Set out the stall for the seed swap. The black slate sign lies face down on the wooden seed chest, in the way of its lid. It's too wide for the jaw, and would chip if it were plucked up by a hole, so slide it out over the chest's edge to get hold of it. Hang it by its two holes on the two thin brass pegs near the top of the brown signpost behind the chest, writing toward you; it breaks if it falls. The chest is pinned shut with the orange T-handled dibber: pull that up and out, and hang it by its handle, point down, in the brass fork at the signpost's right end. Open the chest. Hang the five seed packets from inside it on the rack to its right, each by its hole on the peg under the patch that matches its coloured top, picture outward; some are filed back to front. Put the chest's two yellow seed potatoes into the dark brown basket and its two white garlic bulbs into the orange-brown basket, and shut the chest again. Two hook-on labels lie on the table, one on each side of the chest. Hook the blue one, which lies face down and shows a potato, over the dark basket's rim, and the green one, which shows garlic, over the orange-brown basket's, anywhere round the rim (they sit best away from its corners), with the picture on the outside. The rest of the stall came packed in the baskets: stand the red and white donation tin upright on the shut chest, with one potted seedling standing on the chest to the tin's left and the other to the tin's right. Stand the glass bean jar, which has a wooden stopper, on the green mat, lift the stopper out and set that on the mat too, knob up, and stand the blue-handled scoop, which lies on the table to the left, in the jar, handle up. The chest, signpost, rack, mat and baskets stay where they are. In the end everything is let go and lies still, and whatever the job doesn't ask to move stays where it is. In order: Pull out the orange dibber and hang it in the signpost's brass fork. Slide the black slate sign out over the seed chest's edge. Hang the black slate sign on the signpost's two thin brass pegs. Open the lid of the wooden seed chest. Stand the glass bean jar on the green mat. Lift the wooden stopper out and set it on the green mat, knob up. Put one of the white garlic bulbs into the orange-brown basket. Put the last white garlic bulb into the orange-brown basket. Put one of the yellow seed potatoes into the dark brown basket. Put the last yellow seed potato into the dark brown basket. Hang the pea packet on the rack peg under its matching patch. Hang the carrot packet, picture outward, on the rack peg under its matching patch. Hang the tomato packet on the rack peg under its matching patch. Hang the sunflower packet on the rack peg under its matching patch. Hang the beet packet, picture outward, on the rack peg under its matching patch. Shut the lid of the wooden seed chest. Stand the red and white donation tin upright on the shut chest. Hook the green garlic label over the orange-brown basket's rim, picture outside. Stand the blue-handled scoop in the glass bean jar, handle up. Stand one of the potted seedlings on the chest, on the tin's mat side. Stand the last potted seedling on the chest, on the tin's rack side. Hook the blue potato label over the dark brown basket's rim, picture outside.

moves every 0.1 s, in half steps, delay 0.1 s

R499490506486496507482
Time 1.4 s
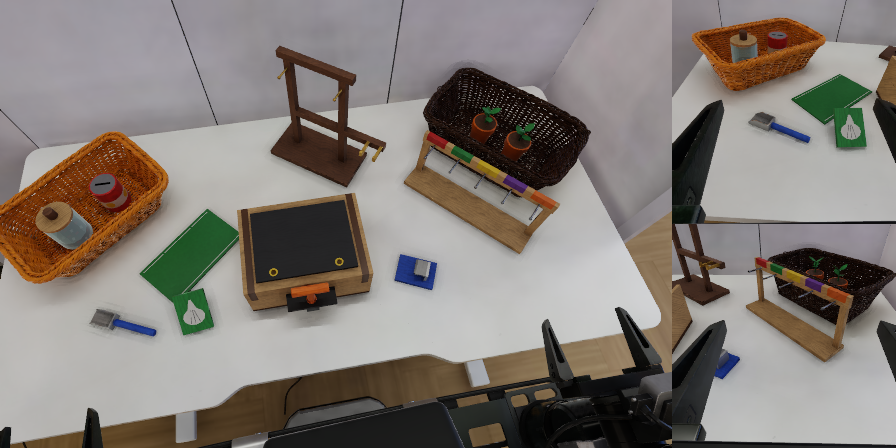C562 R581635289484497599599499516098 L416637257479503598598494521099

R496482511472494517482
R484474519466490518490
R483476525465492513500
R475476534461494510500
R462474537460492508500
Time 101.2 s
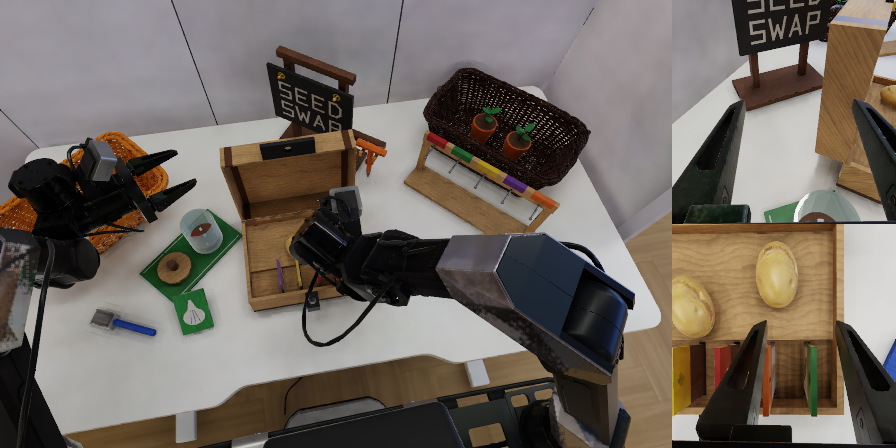C562 R504664330489577563599500517045 L439641352581507558558498419071

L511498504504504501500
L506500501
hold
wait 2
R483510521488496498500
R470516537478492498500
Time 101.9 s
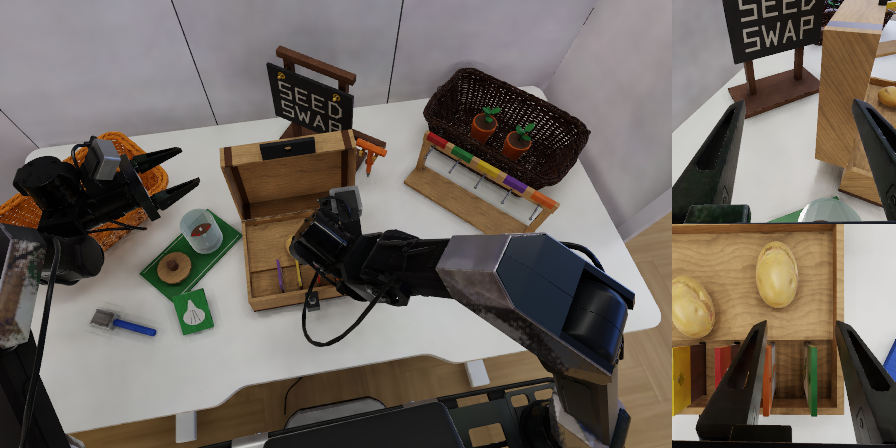C562 R504664330489578562598499518045 L440641352583505556556500417071

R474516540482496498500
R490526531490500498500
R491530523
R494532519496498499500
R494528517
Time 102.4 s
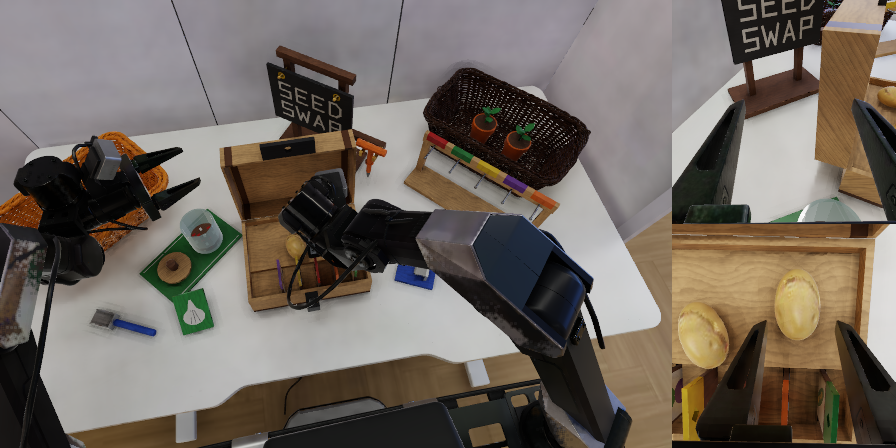C562 R499667337488583554598500521045 L440641352583506556556500417071

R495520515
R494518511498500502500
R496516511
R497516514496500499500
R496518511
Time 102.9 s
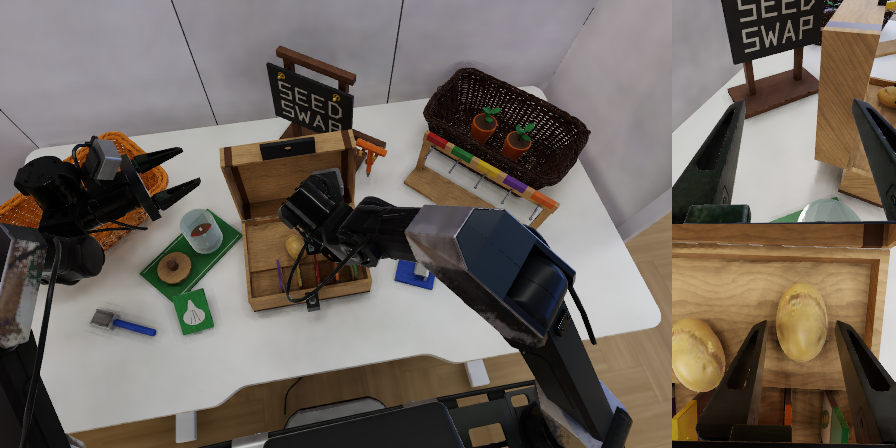C562 R498671340488584553598501522045 L440641352583506556556500417071

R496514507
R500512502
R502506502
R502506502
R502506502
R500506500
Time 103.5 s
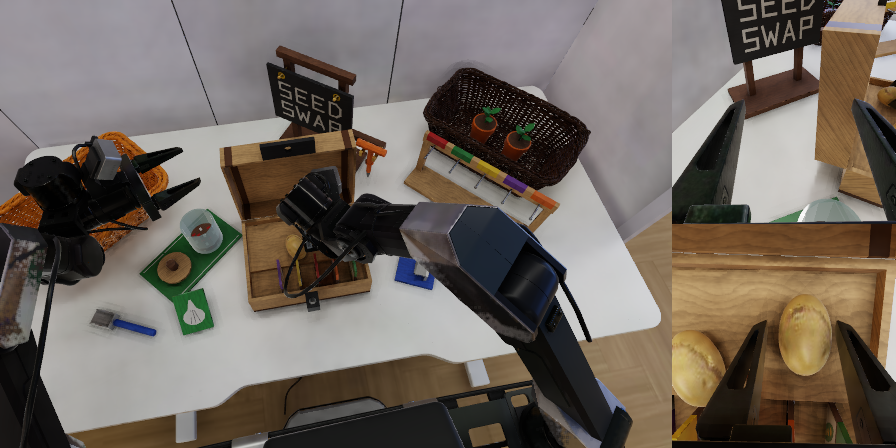C562 R498672341488584552598501521045 L440641352583506556556500417071

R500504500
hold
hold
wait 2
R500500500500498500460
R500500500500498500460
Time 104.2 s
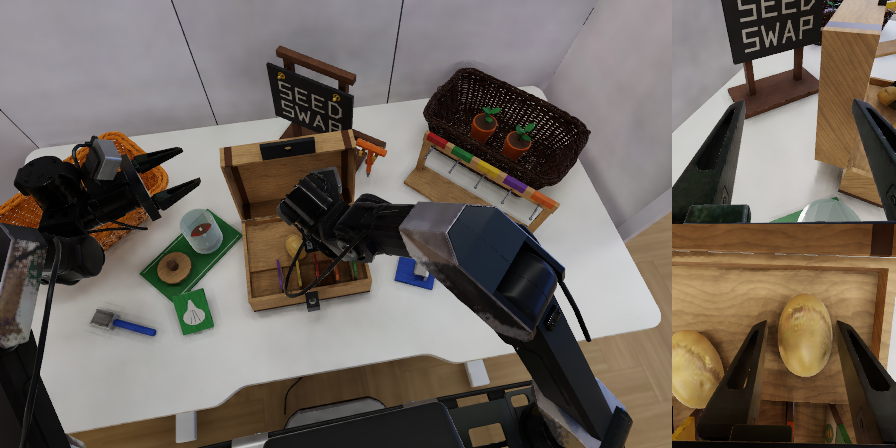C562 R498673341488585552598501522039 L440641352583506556556500417071

R502500500500500500469
R502500500500500500470
R502500500500500500470
hold
R504460501
R508420502500502500490
R539404518499510504490
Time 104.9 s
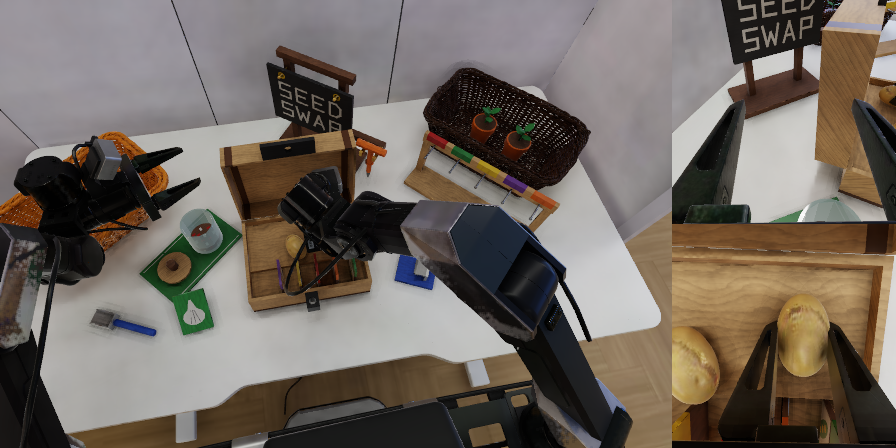C562 R499671341490586550598499522031 L440641352583506556556500417071

R567408534499516506490
R581438535496518501490
R569454530498516502490
R564462525498512502490
R544474515498508502490
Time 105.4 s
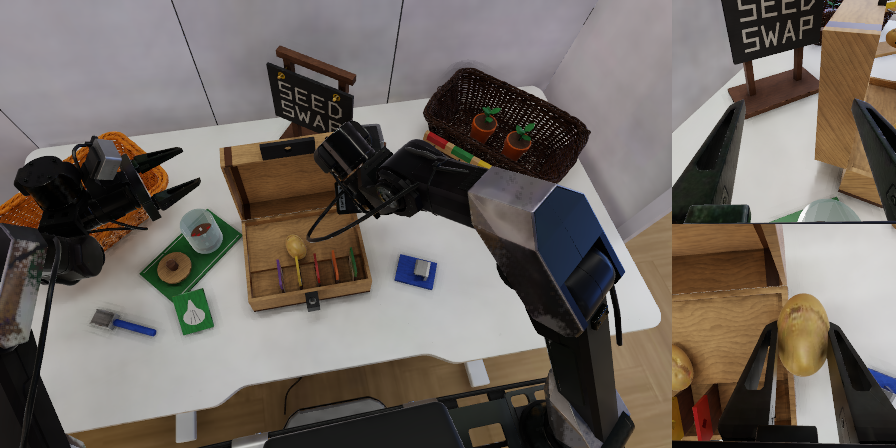C562 R514655347494587549599501510031 L440641352583506556556500417071

R545472517498510502490
R555470519496512501490
R563464523496512501490
R547470520500510502490
R545476519500510502490
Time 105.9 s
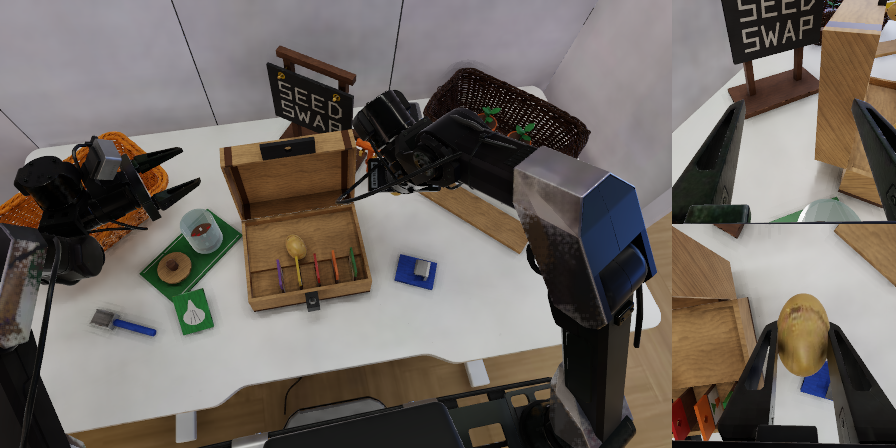C562 R527649352498588547600502501031 L440641352583506556556500417071

R555478519496510501490
R568474526496514501490
R549478520498512502490
R547486520498510502490
R557492522496510501490
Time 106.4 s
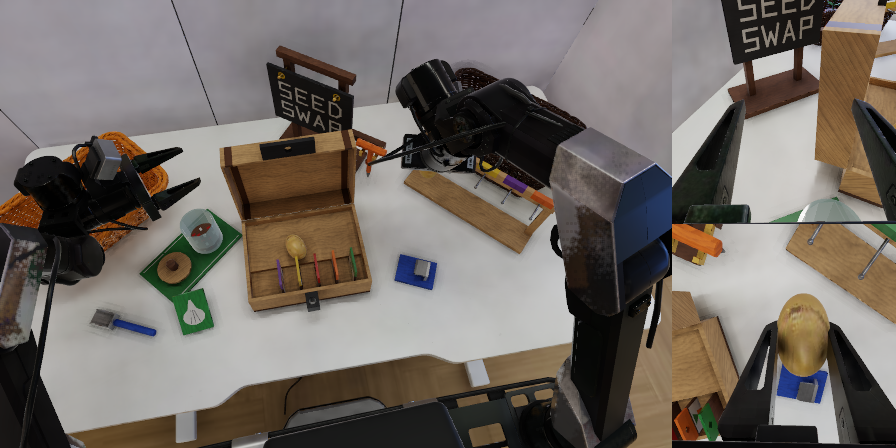C562 R540644357501590544600503492031 L440641352583506556556500417071

R572492527496514501490
R553492521498512502490
R549500518498510502490
R557508522494510501490
R570512527494514499490
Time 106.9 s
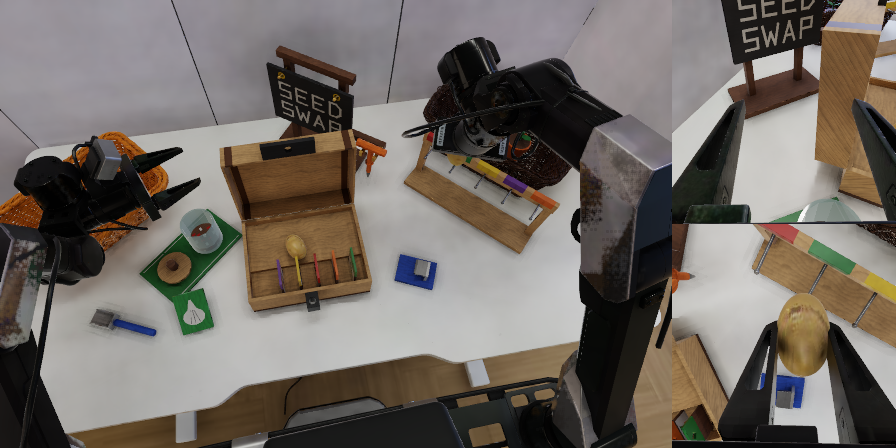C562 R553642362504591542599504483031 L440641352583506556556500417071

R551510521496512499490
R548514516496510501490
R555518521496510501490
R570524527494514501490
R549518518496510501490
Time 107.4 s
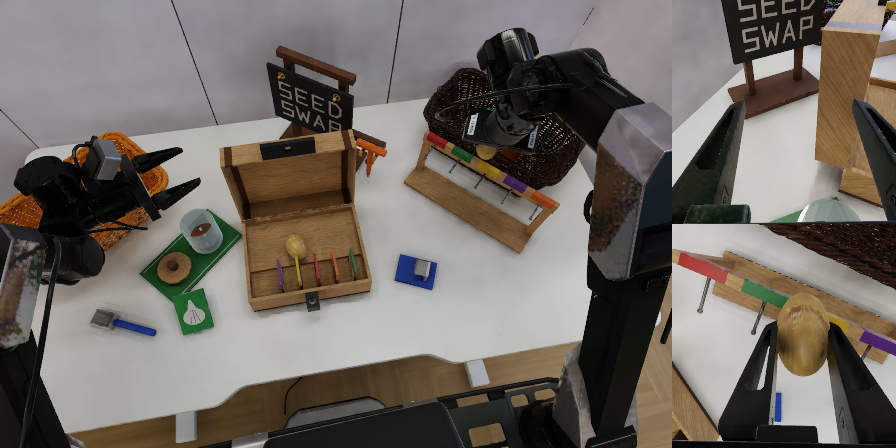C562 R568646367507592538596503473031 L440641352583506556556500417071

R545522517496510499490
R551528521496510499490
R562536525496512501490
R547528518496510501490
R545524517496510501490
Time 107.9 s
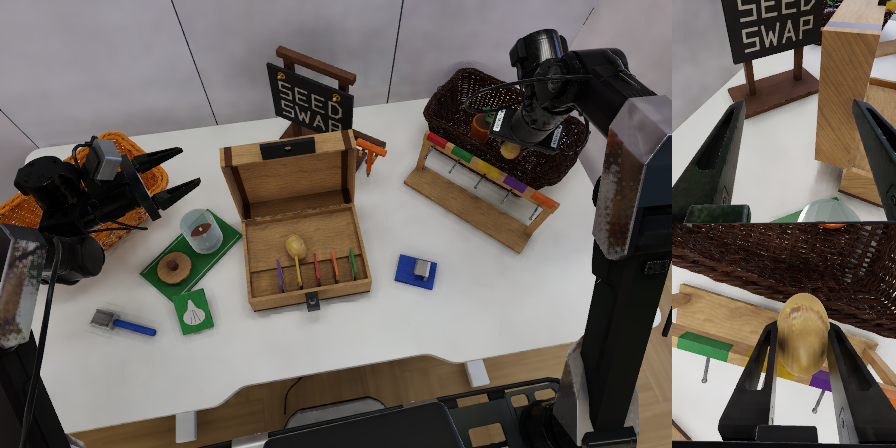C562 R581652372511594533593502464031 L440641352583506556556500417071

R551528521496510501490
R562536525496512501490
R548530516496510499490
R544530515496508499490
R549532518496510501490
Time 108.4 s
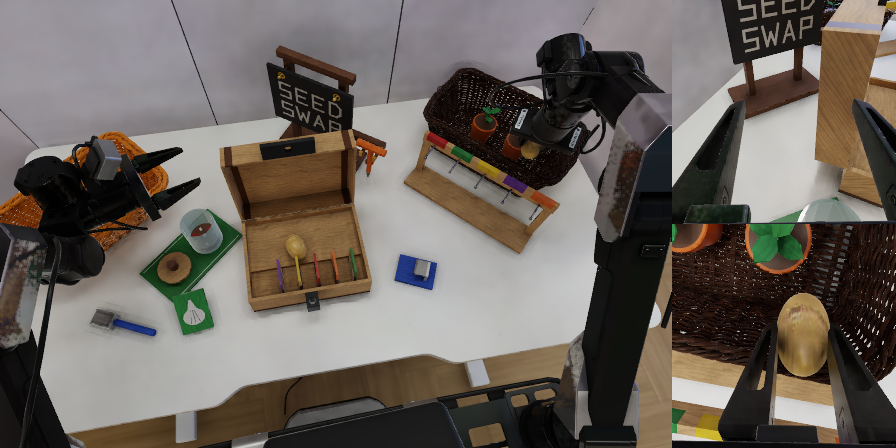C562 R593659377513595529590501456031 L440641352583506556556500417071

R557534522496512501490
R546532515496510501490
R523536509
R509538504
R502538500
